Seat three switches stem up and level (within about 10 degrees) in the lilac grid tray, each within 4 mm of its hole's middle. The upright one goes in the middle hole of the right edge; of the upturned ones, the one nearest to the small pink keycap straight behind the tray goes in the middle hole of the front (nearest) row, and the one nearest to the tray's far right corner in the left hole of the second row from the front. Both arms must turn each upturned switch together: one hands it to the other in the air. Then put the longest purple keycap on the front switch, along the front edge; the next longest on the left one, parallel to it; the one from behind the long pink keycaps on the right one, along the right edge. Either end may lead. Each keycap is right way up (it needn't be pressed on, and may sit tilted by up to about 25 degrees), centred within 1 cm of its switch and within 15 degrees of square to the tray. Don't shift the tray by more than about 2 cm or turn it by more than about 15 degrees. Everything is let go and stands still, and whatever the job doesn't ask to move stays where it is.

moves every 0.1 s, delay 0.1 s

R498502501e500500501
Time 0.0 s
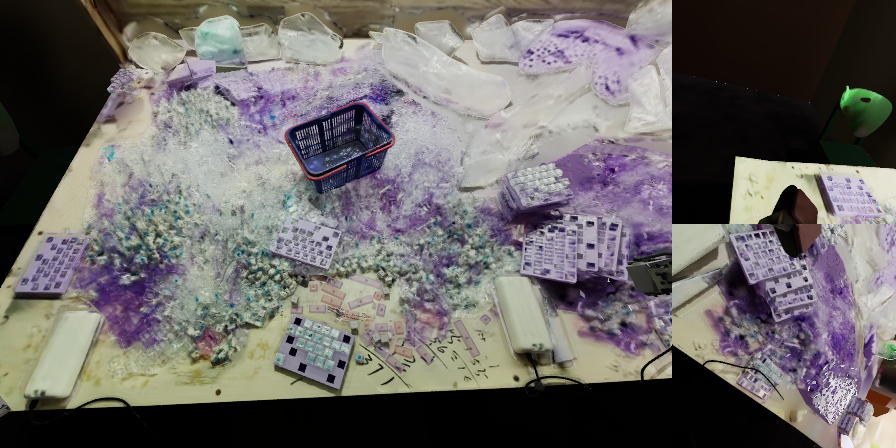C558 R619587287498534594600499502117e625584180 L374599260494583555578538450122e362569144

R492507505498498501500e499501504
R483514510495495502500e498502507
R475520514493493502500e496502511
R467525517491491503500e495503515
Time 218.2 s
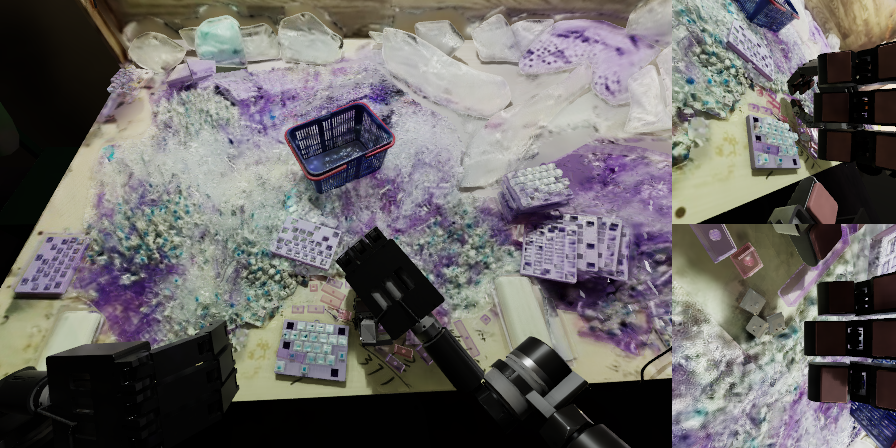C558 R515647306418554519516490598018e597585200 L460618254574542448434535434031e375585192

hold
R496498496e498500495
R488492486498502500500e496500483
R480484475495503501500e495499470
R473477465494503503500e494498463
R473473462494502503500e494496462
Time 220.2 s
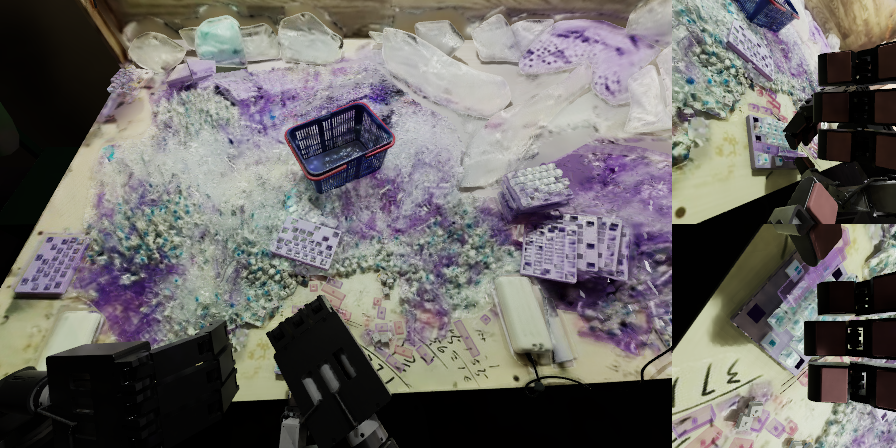C558 R488642265415552510523518596018e584578172 L460618254574542448434535434031e375585192

hold
R500501500499500499500
R500502500499499497500
R499501500
R499502500500499498500
R500503500500499497500
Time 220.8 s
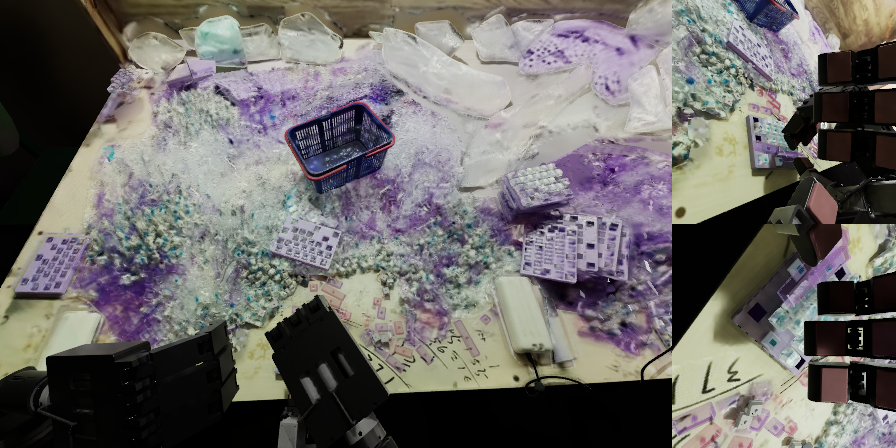C558 R488642265416554509522518596018e584578172 L460618254574542448434535434031e375585192

R500502500500499497500
R500502500
R500501501500500499500
R500502500
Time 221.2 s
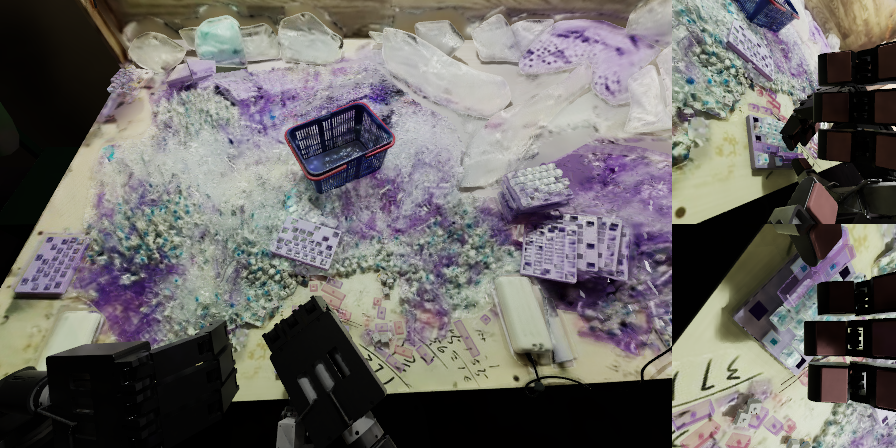C558 R488643265418557509522517596018e584578173 L460618254574542448434535434031e375585192

R500502500
R500503500
R500502500
R500502500
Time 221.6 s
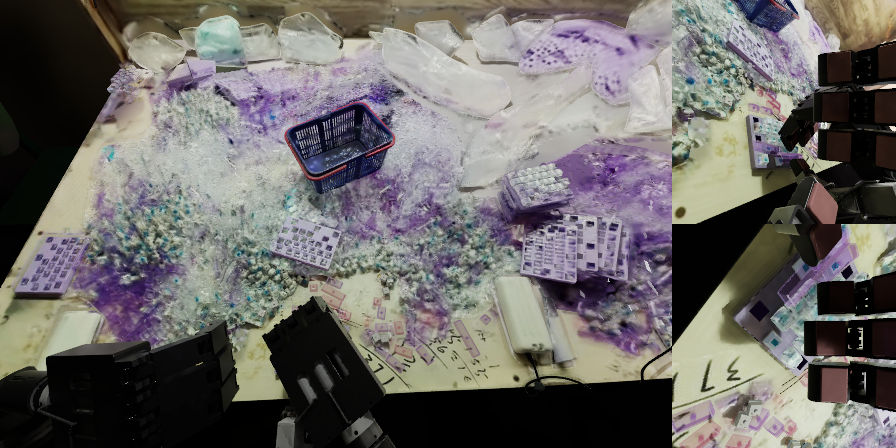C558 R488644265418557509522517596018e583578173 L460618254574542448434535434031e375585192

R500502500
hold
Re503502503
Re503502503
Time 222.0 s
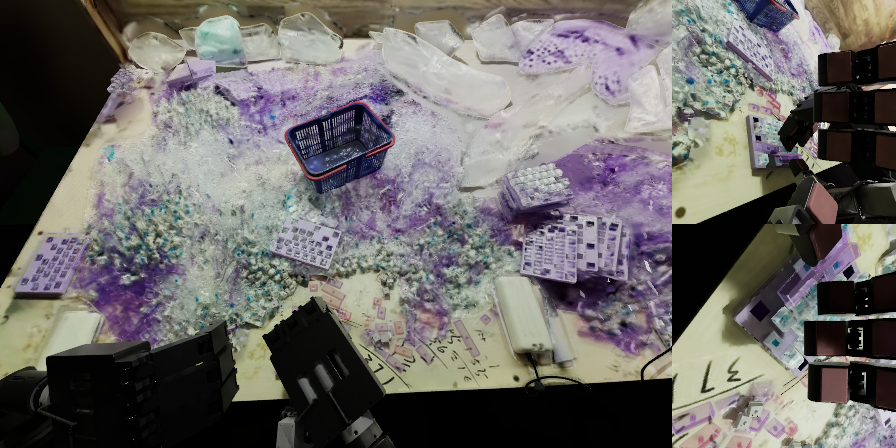C558 R488645265418557509522517596018e583578173 L460618254574542448434535434031e375585192

hold
hold
hold
hold
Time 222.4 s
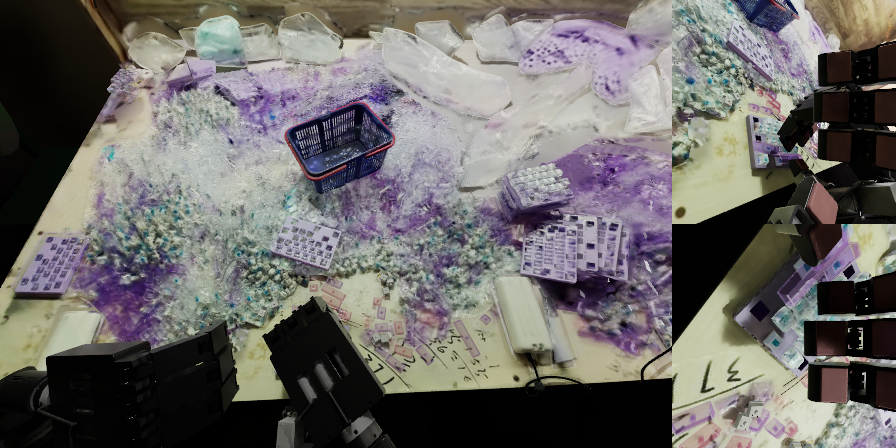C558 R488645265418557509522517596018e584578174 L460618254574542448434535434031e375585192

hold
R500500500500500499514
R500500500500500499514
hold
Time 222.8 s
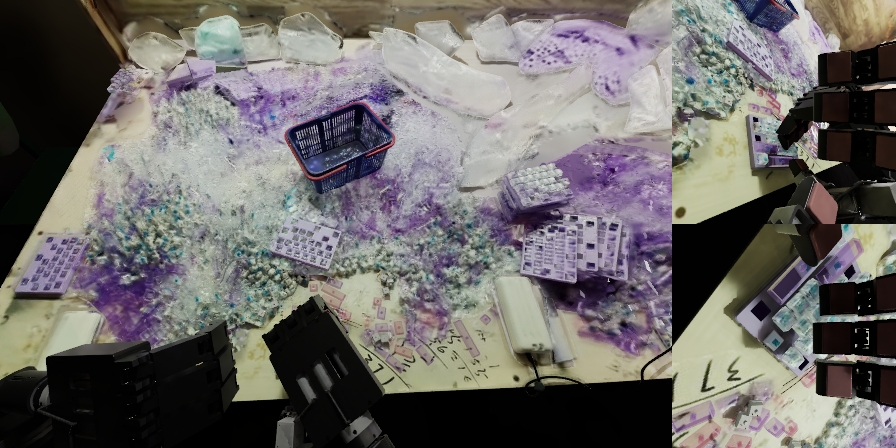C558 R488645265419558509522517596030e584578174 L460618254574542448434535434031e375585192

hold
hold
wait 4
R501498500
R501495500
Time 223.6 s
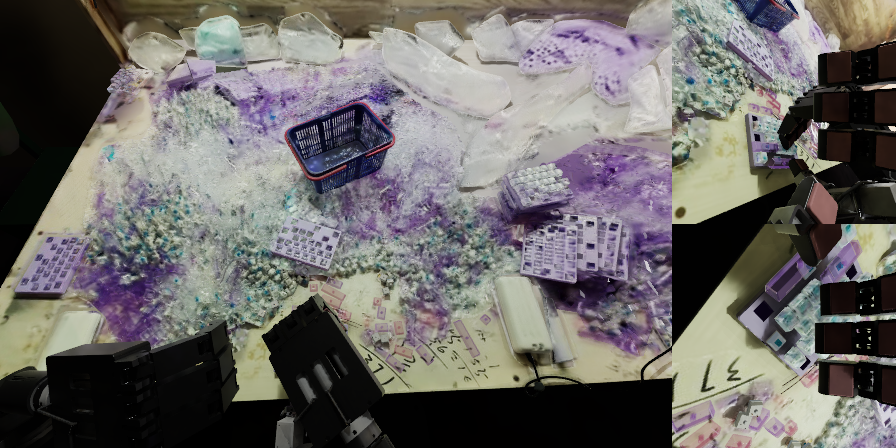C558 R488644265419558509522517596031e584578173 L460618254574542448434535434031e375585192

R503491500
R505487500
R506487500
R506487500
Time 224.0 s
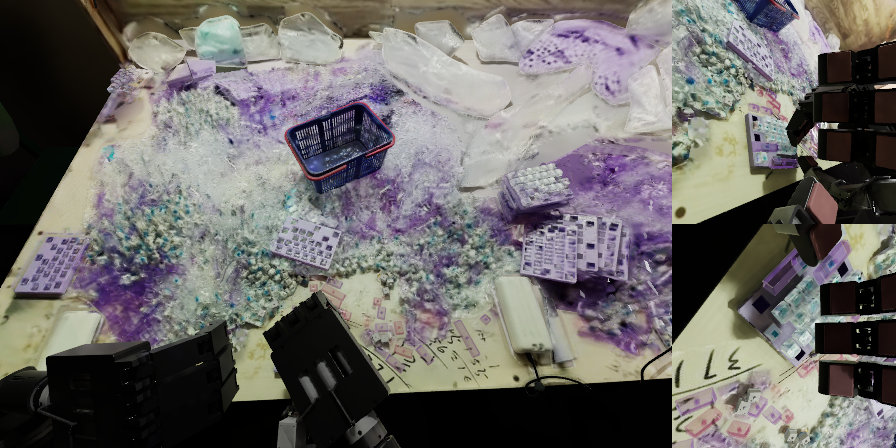C558 R489640265419558509522517596031e586578171 L460618254574542448434535434031e375585192

R503492500
R501499500
hold
hold
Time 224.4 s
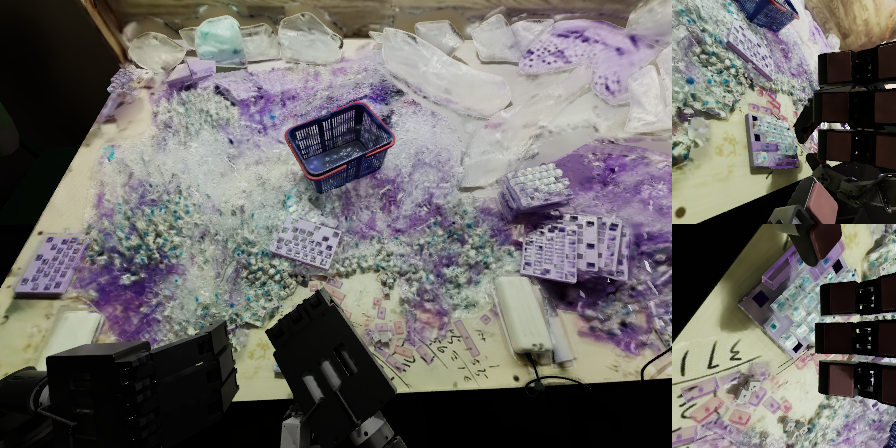C558 R490637266419558509522517596031e587578170 L460618254574542448434535434031e375585192

hold
hold
hold
R500500500500500500490
R500500500500500500490
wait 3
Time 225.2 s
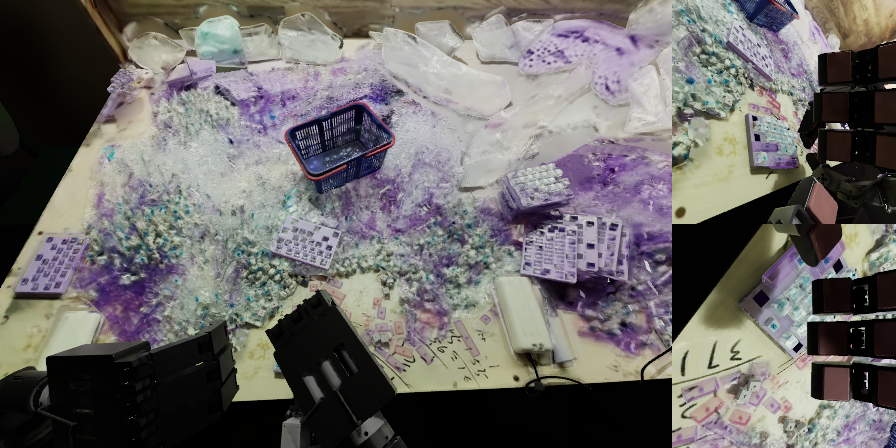C558 R490637266419558509522517596021e588579170 L460618254574542448434535434031e375585192

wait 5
R496502495501496500500
R493505491502492499500
R494506492503492498500
R494505494503493498500
R494505494502493499500
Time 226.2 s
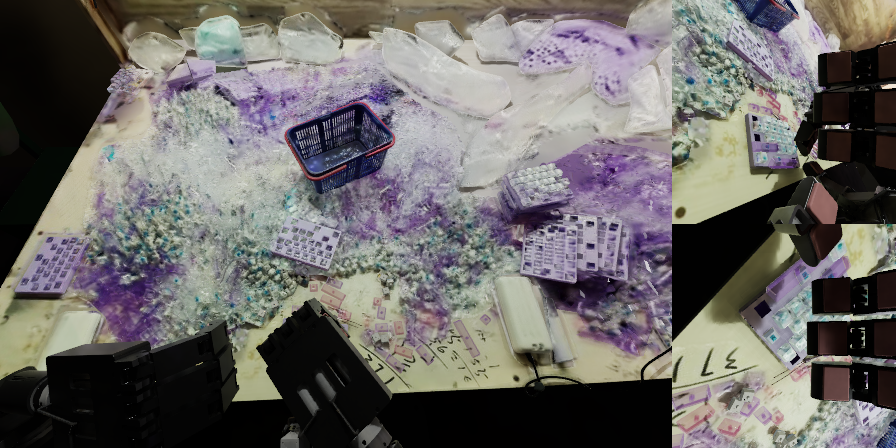C558 R488639262419559502512514598021e592581174 L460618254574542448434535434031e375585192

R495504494502494499500
R496504495503495498500
R497503497501497499500
R498502497501497500500
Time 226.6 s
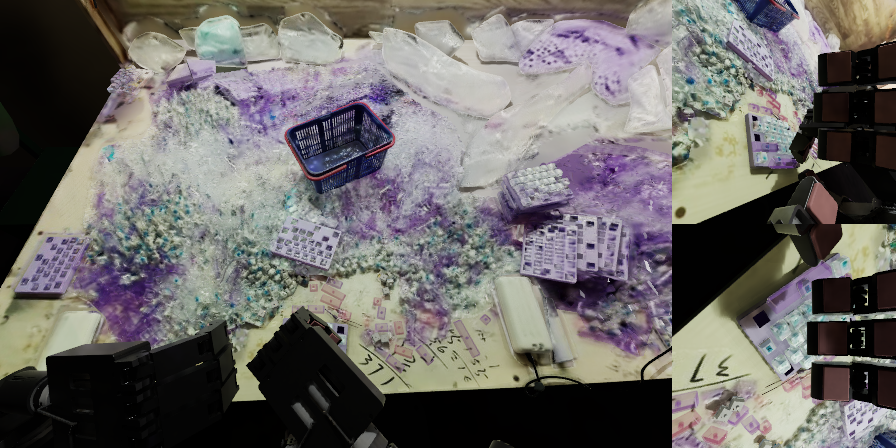C558 R486641260420560497504510599021e595583178 L460618254574542448434535434031e375585192

R497502496502496500500
R497503496501496499500
R497503497501496499500
R497502498502497499500
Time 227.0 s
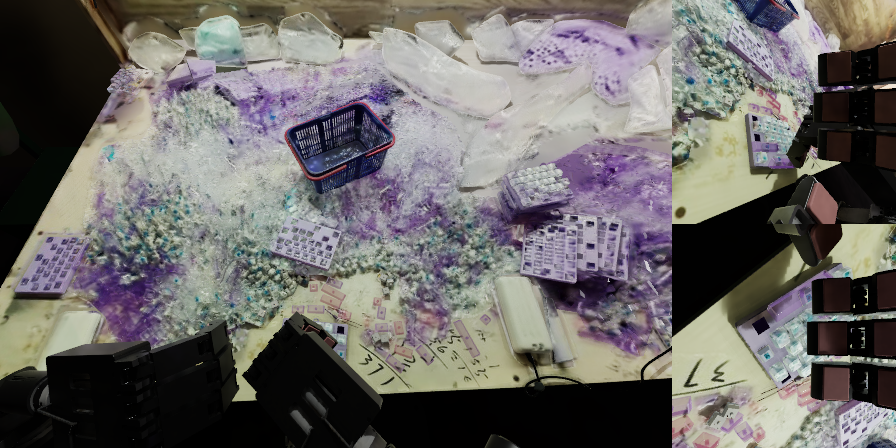C558 R484642258421560493499509600021e597584180 L460618254574542448434535434031e375585192

R497502497501497499500
R498502497501497500500
R499501499
R499502499
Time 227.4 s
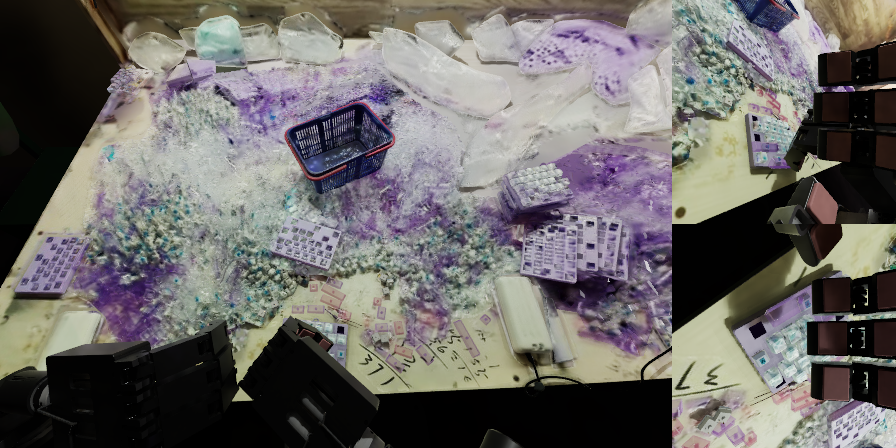C558 R483643257421561491494507600021e599585183 L460618254574542448434535434031e375585192

R499502500
R500503500
R500503500
R500502500
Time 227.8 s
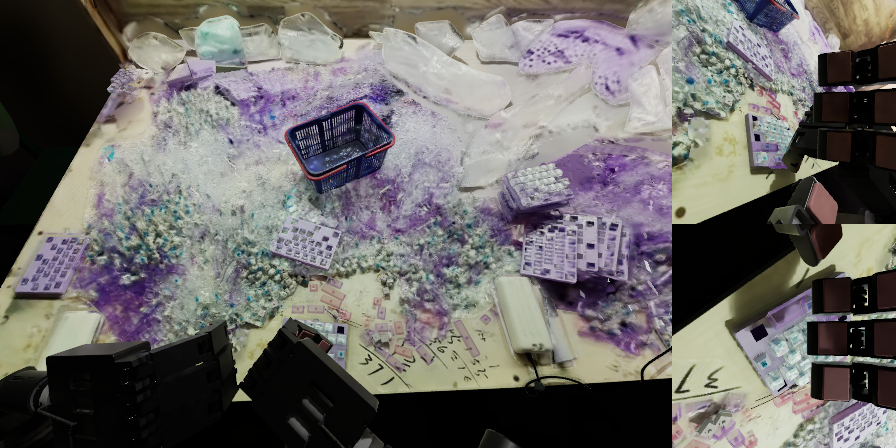C558 R483644256421561491494507600021e598585183 L460618254574542448434535434031e375585192

R500502500
R500502500
R500502500
R500502500
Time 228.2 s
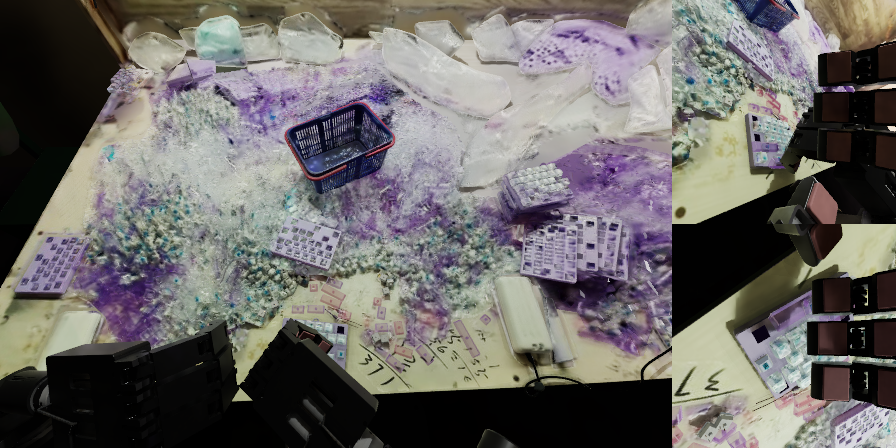C558 R483645256421561491494507600021e598585183 L460618254574542448434535434031e375585192

R500502500
R500502501
R500502501
R499502500
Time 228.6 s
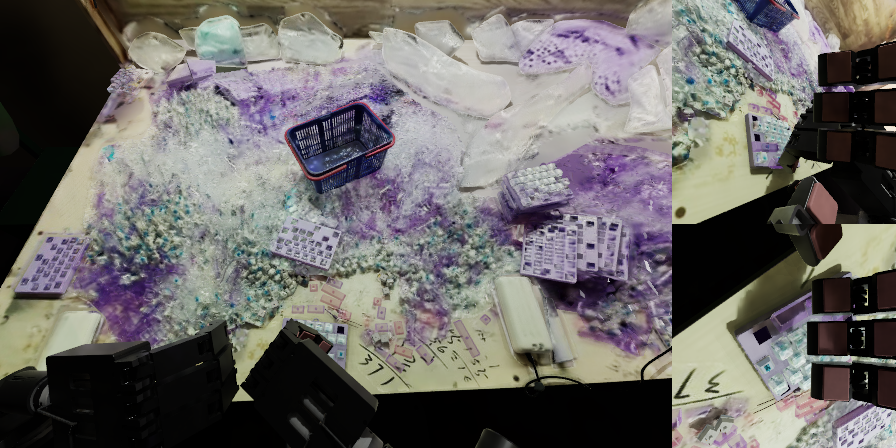C558 R483646257421561491494507600021e598585184 L460618254574542448434535434031e375585192

hold
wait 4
R500500501
R501500502
R501500502
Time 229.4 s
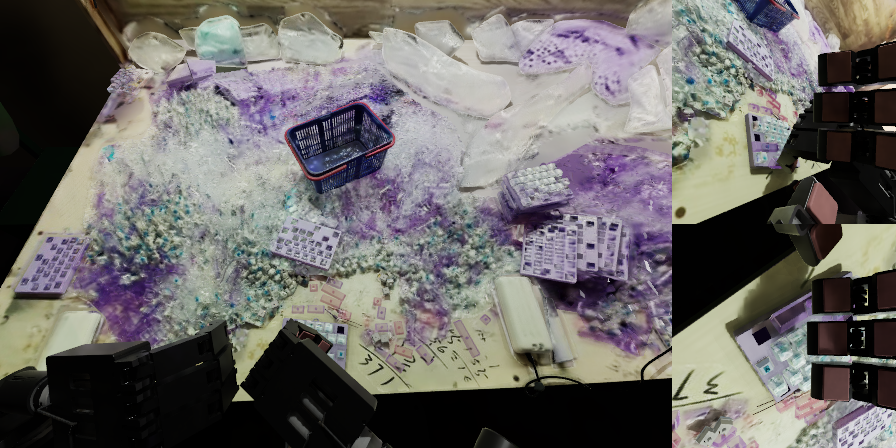C558 R483647257421561491494507600021e597585184 L460618254574542448434535434031e375585192

R500500502
R500500502
R500500503
R500500502
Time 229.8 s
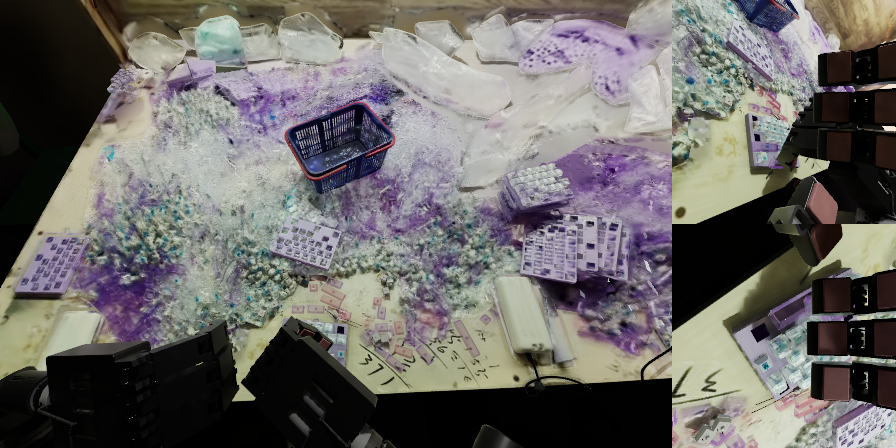C558 R483647258421561491494507600021e597585185 L460618254574542448434535434031e375585192

R501500501
R501500502
R500500503
R500500502
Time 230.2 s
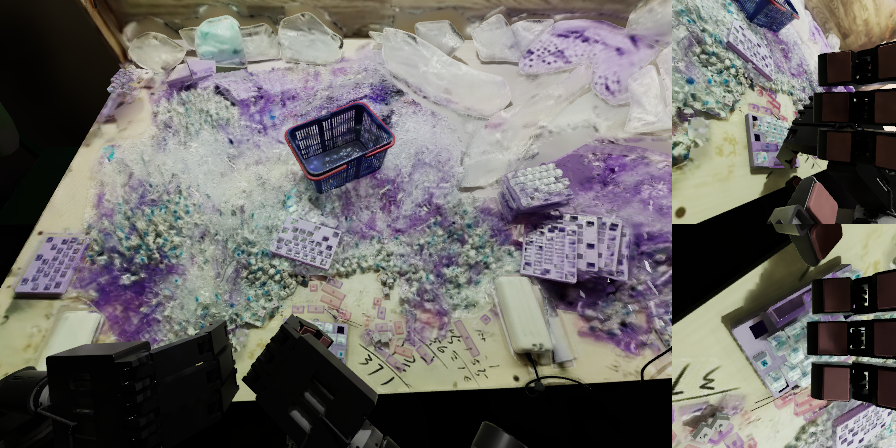C558 R484647259421561491494507600021e598585185 L460618254574542448434535434031e375585192

R500501502
R500500503
hold
hold
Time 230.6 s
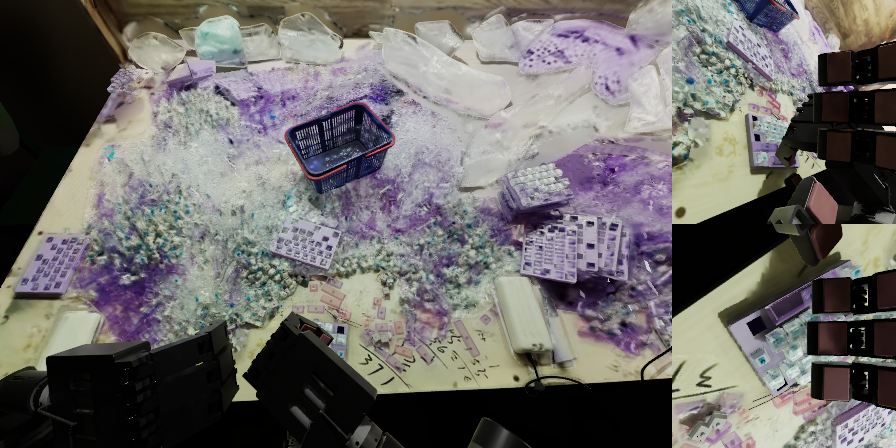C558 R483647260421561491494507600021e597585186 L460618254574542448434535434031e375585192

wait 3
R500501500
R500502500
R500502500
hold
hold
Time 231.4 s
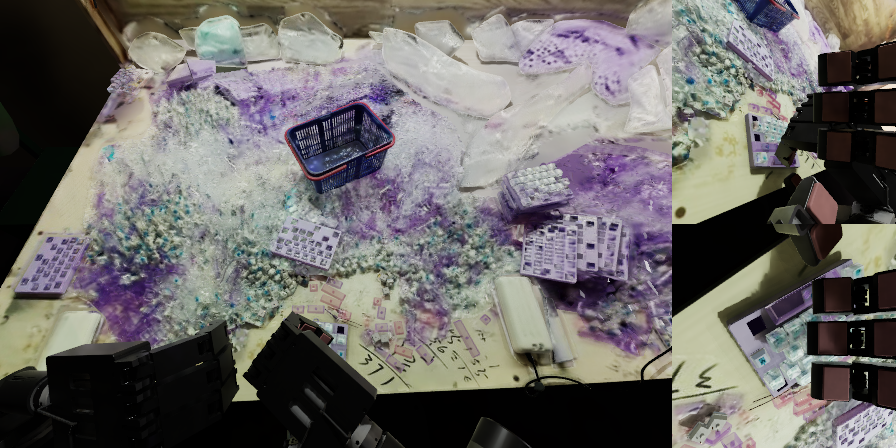C558 R484647260421561491494507600021e597585186 L460618254574542448434535434031e375585192

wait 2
R499500501
R498500501
hold
R498500501
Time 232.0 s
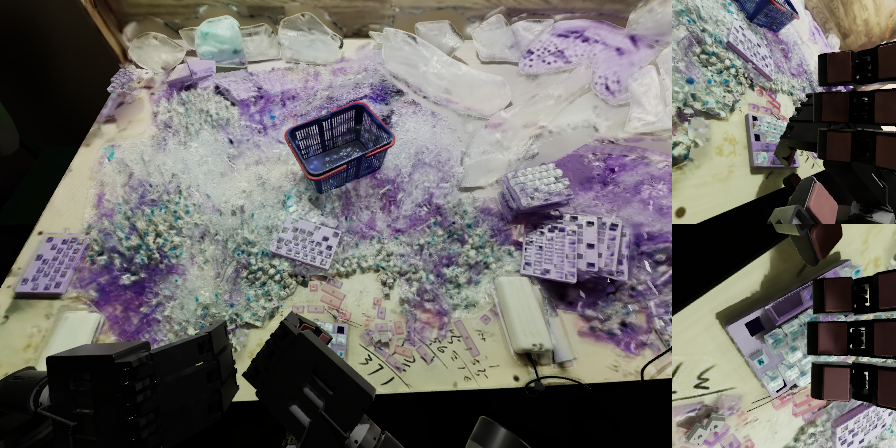C558 R483647260421561491494507600021e597585187 L460618254574542448434535434031e375585192

R498500501
R498500501
R499500502
R500500502
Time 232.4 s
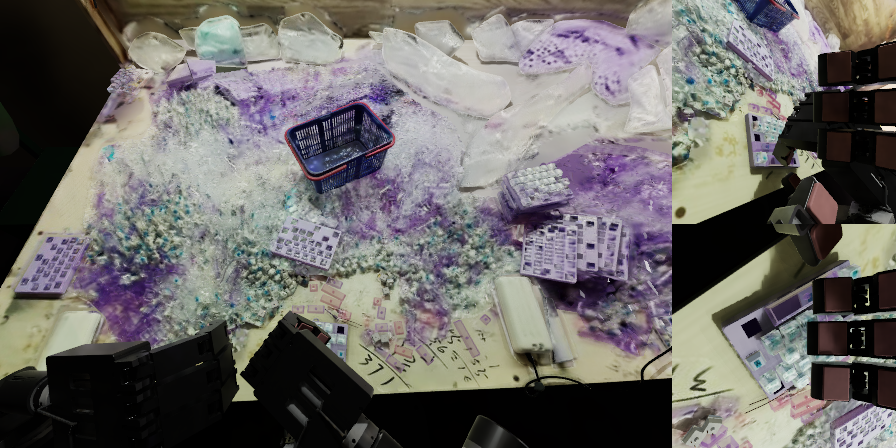C558 R482647260421561491494507600021e596585187 L460618254574542448434535434031e375585192

R500500502
R500500502
hold
hold
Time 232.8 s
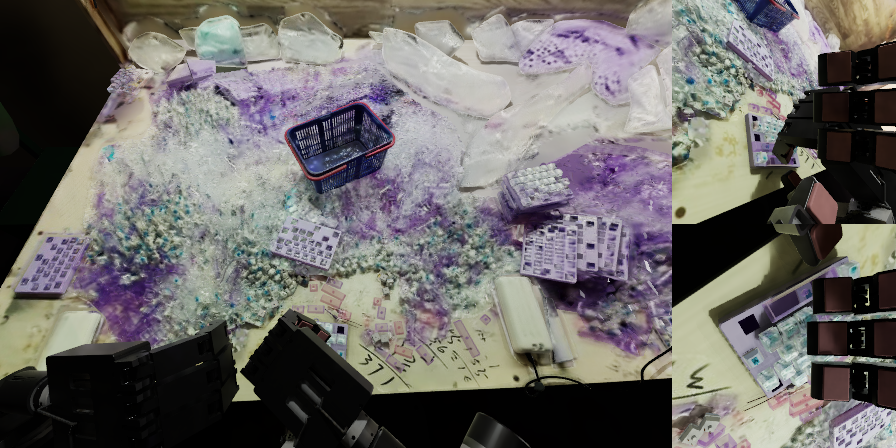C558 R482647261421561491494507600021e596585188 L460618254574542448434535434031e375585192

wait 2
R500499501
R501497501
R501498502
R501499502
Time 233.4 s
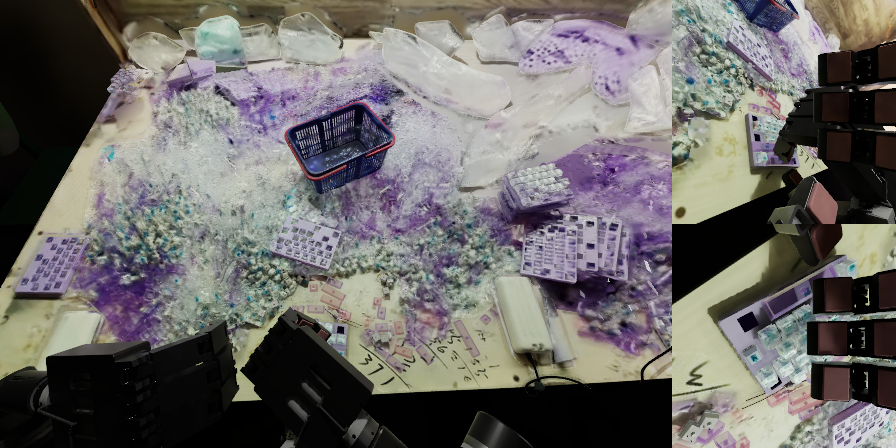C558 R483647261421561491494507600021e596585188 L460618254574542448434535434031e375585192

R501500502
R501500502
R501501502
R501502501
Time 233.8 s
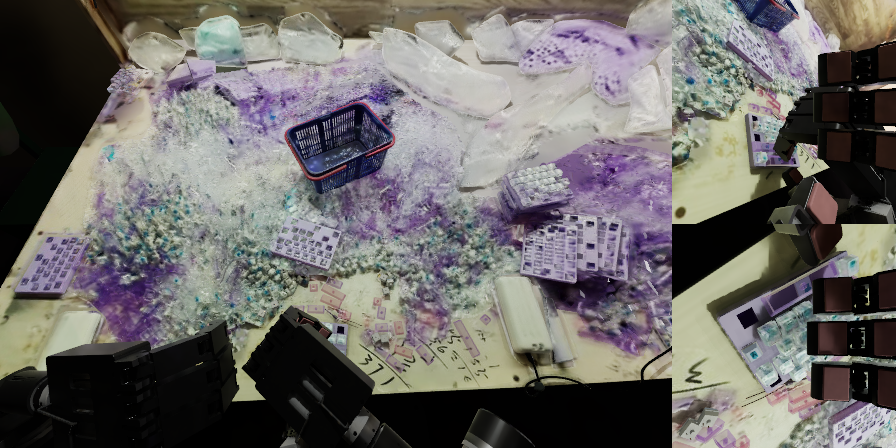C558 R483647262421561491494507600021e597585188 L460618254574542448434535434031e375585192

R500502500
hold
R500501501
R500501502
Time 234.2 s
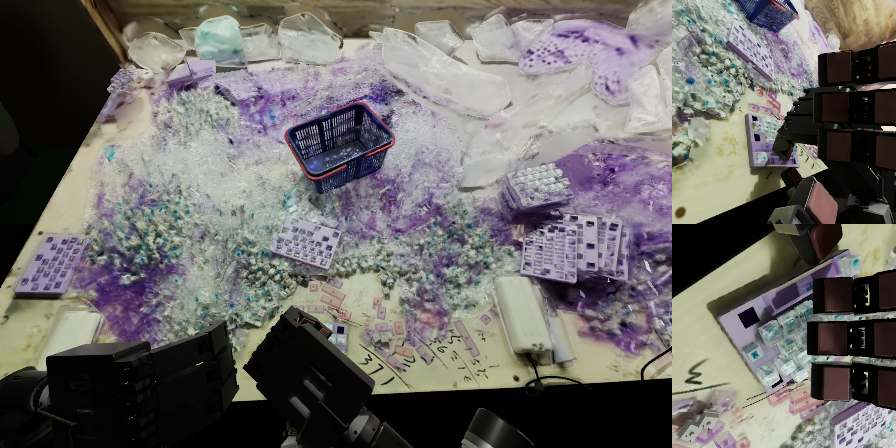C558 R483647262421561491494507600021e597585189 L460618254574542448434535434031e375585192

R500501502
hold
hold
hold
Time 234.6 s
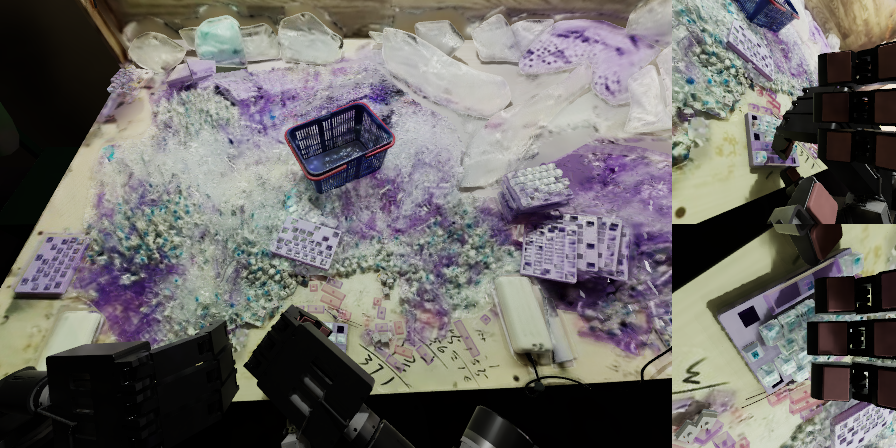C558 R483648263421561491494507600021e597585189 L460618254574542448434535434031e375585192

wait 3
R500498500
R500496500
R500491500
R500486500
R500485500500500500515
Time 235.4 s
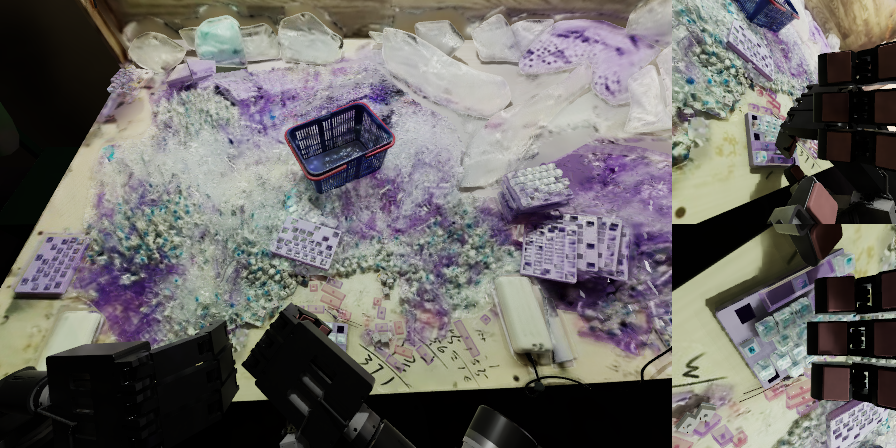C558 R483645263421561491494507600021e598585189 L460618254574542448434535434031e375585192

R501486499500500500515
R501490499
R500493500
R500496500500500500486
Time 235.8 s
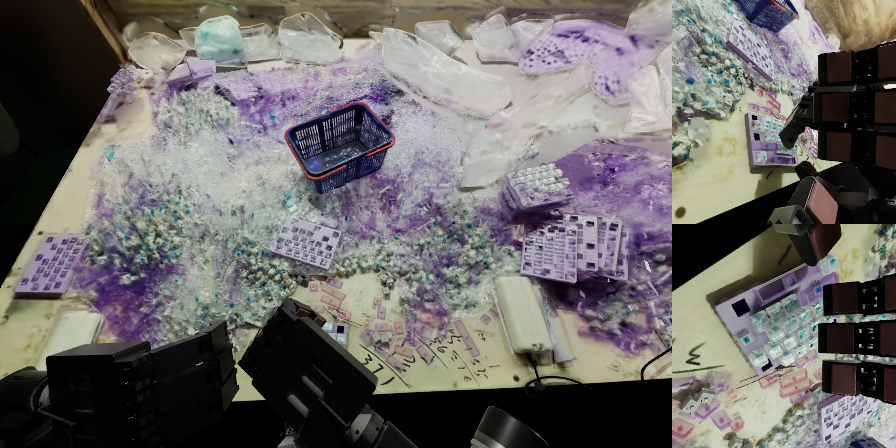C558 R483639263421561491494507600035e600585187 L460618254574542448434535434031e375585192

R500499500500500500486
hold
hold
hold
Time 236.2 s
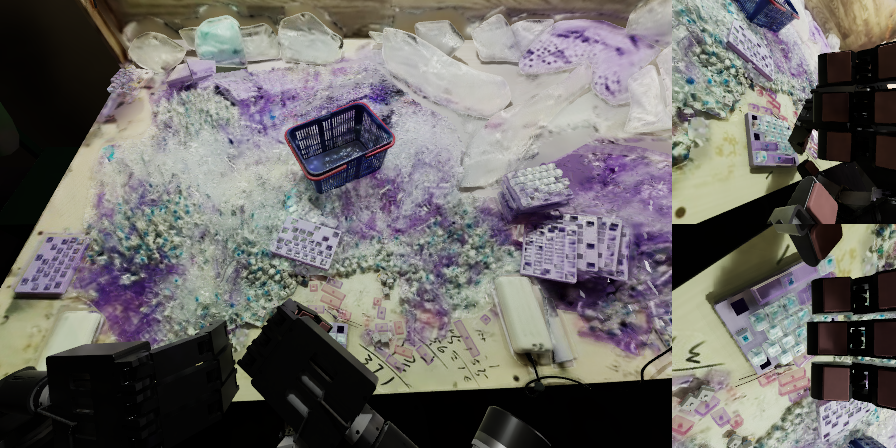C558 R483639263421561491494507600021e600585188 L460618254574542448434535434031e375585192

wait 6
R505503515499502499500e498500506
R520511551498509499500e491500519
R535517583496517500500e483498531
R540517591494520501500e480495537
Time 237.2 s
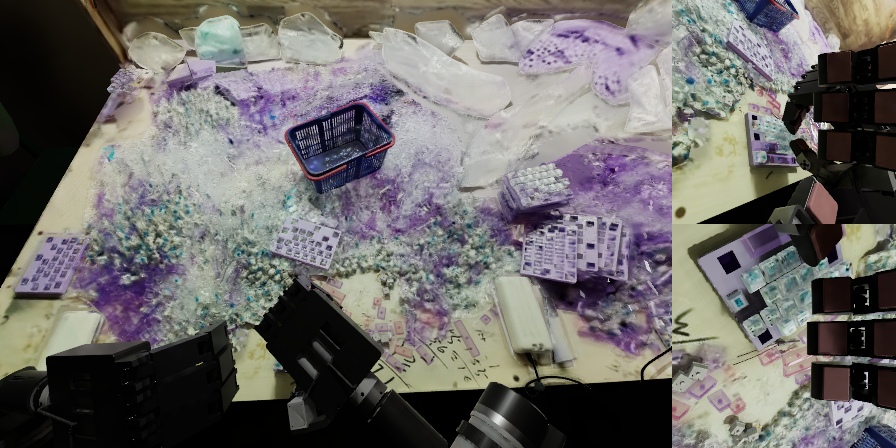C558 R489643278422562498505510599021e597585193 L460618254574542448434535434031e375585192

R535512576494517502500e482494534
R522506547495511502500e488495522
R508502518498504501500e495498509
R501500503
